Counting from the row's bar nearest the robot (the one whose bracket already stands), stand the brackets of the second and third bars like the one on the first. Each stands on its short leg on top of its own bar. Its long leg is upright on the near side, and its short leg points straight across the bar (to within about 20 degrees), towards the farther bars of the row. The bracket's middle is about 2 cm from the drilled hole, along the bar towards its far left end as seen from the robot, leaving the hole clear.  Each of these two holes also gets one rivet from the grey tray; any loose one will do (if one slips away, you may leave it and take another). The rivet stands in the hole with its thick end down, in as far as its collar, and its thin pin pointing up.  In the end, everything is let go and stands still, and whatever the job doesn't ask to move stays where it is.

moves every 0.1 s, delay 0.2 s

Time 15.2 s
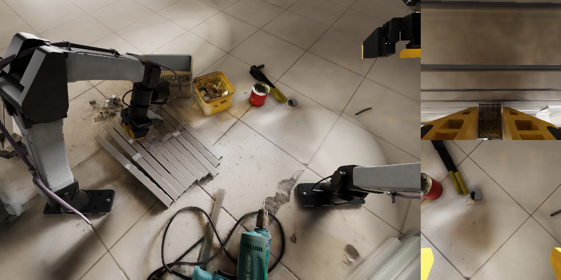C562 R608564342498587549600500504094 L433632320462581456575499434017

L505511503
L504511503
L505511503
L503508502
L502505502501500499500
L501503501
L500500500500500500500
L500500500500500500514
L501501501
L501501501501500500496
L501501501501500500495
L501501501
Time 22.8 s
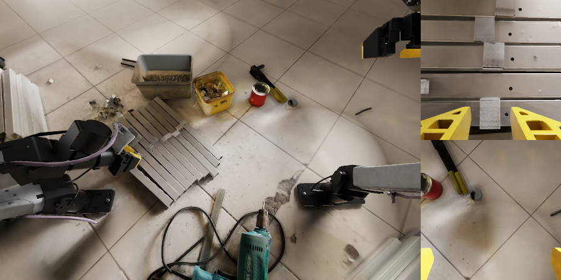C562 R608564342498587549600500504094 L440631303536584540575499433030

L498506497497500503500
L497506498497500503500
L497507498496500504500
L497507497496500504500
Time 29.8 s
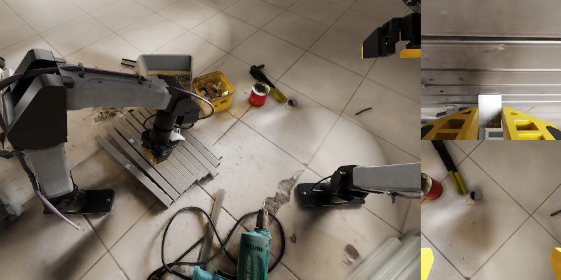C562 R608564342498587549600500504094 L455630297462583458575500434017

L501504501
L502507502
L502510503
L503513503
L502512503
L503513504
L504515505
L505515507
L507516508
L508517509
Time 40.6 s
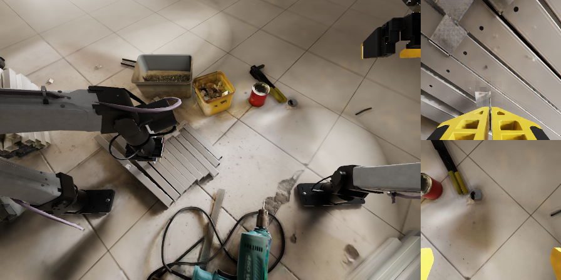C562 R608564342498587549600500504094 L456628298497600499599502489000

L505492504500582497500
L505492504500582497500
L505492504500582497500
L505492504500582497500
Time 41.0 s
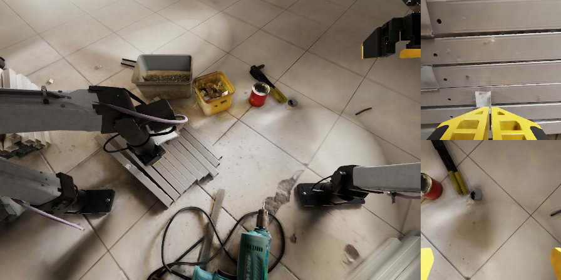C562 R608564342498587549600500504094 L457628298498600498563500422000

L505492504500582497500
L505492504500582497500
L505492504500582497500
L495493506501560497500
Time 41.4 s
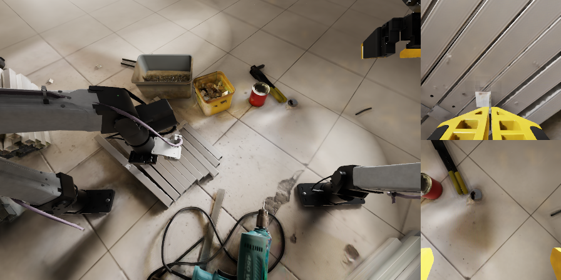C562 R608564342498587549600500504094 L457628298498600498490498401000

L485494508502537496500
L475494508503519496500
L470495509503510496500
L482495507503506496500
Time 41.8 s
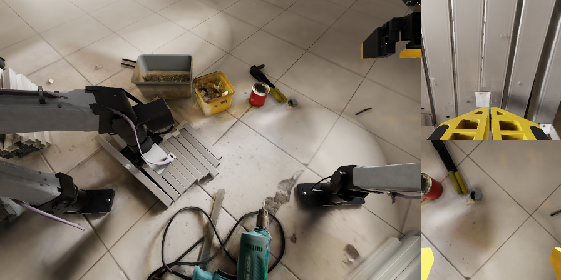C562 R608564342498587549600500504094 L454628298497600498439497421000

L484496507503505496500
L484497506502503496500
L482496506502502496500
L489496505502502496500
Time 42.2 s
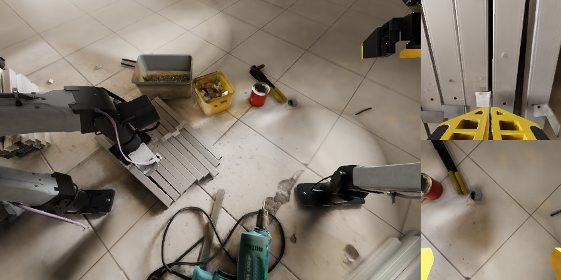C562 R608564342498587549600500504094 L446628299499600500435499424000

L491496505502502496500
L491497505502501497500
L491496504502501497500
L492496504502501497500
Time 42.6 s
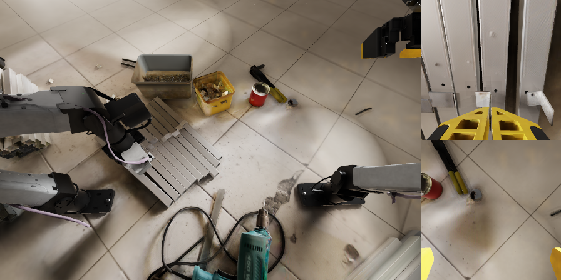C562 R608564342498587549600500504094 L442628300500600501434501425000

L491496505502501497500
L490497505502501497500
L492497504502501497500
L496497503502501497500
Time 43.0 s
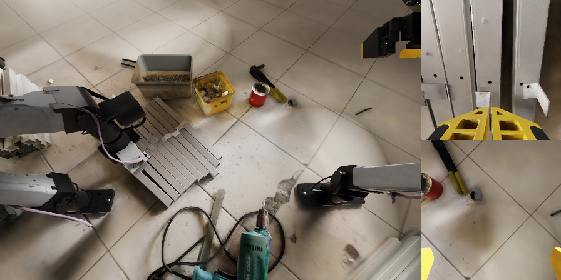C562 R608564342498587549600500504094 L439628301501600501434501425000

L499496503501501497500
L499496503501501497500
L499496503501500497500
L500496502501500497500
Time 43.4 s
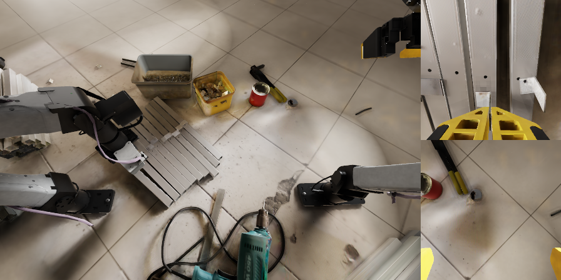C562 R608564342498587549600500504094 L438628301501600502434502425000

L500497501
hold
hold
hold
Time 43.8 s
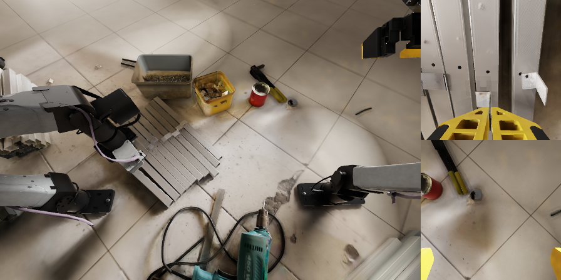C562 R608564342498587549600500504094 L437627302502600503434504425000

hold
hold
hold
hold
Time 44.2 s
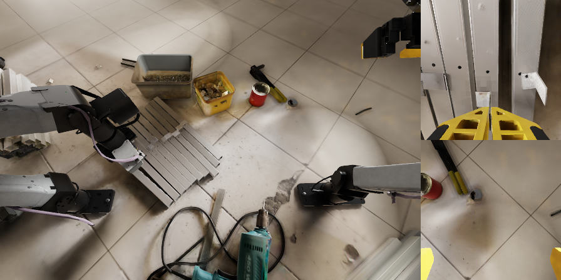C562 R608564342498587549600500504094 L437627302503600503434504425000

hold
L502501500499500500500
L504502499498499500500
L503503499
L502504499497499501500
L501506499497499502500
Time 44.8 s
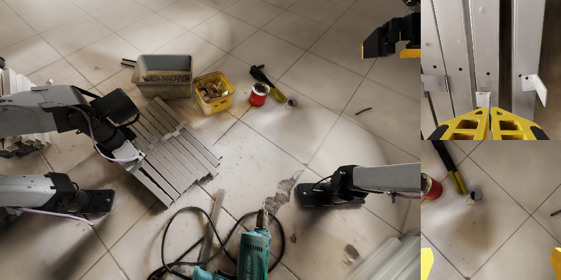C562 R608564342498587549600500504094 L438627301504600502434504425000

L500506499496499503500
L500506499497499503500
L500506499497499503500
L500505499497499503500
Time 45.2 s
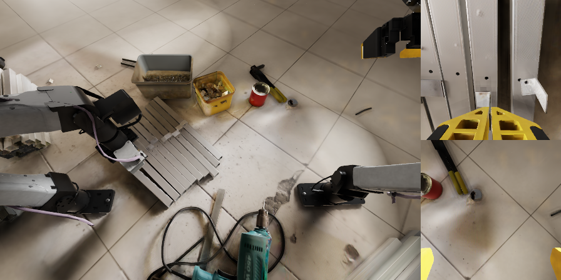C562 R608564342498587549600500504094 L438628301503600499434501425000

L500505499497499503500
L500505499497499503500
L500506499497499503500
L500500500500500500500
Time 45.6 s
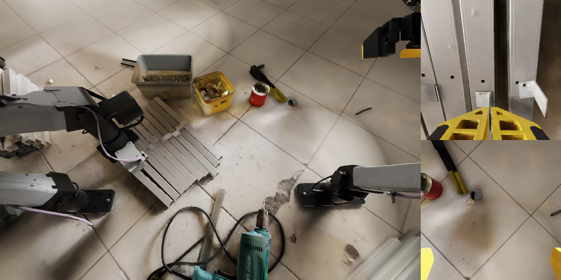C562 R608564342498587549600500504094 L438630301501600498434499425000

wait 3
L500500500500500500514
L500500500500500500513
L500500500500500500510
hold
hold
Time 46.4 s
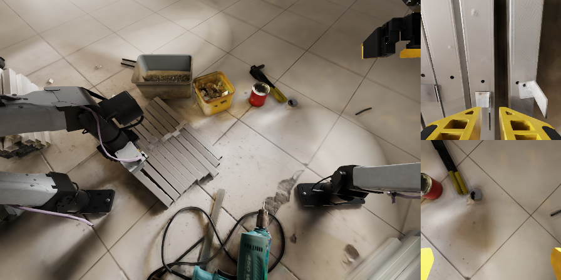C562 R608564342498587549600500504094 L438630301501600498434499425013

hold
L501497501501500499500
L502495501502500498500
L502488502504500496500
L501484501506500494500
L500480505505500496500
L497480508
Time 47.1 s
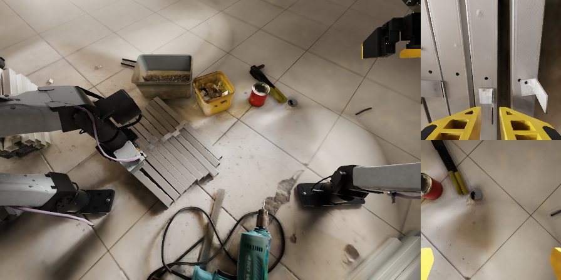C562 R608564342498587549600500504094 L438627301504600501434503425013

L496484521502500502510
L499485534505501501510
L499490529504502502505
L498495527504503502500
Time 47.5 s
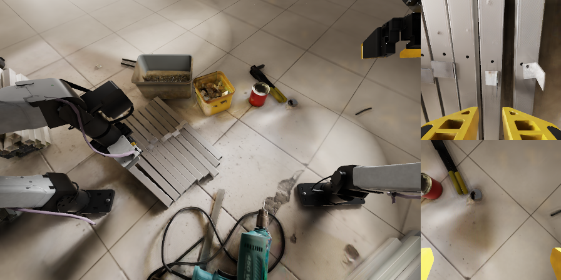C562 R608564342498587549600500504094 L437623303507600503435507424018

L498497527504502502500
L498498528504502502500
L499497524503502502500
L500497522503502501500
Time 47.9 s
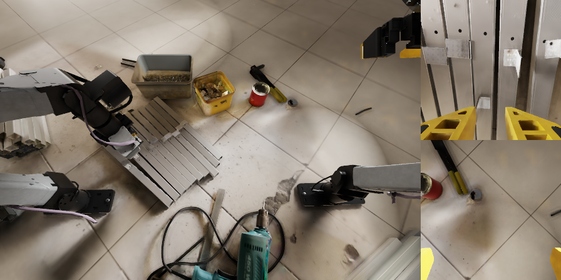C562 R608564342498587549600500504094 L435623311506600505435507424022

L501497520503502501500
L501497518503502501500
L501497517503501501500
L501497517503501501500
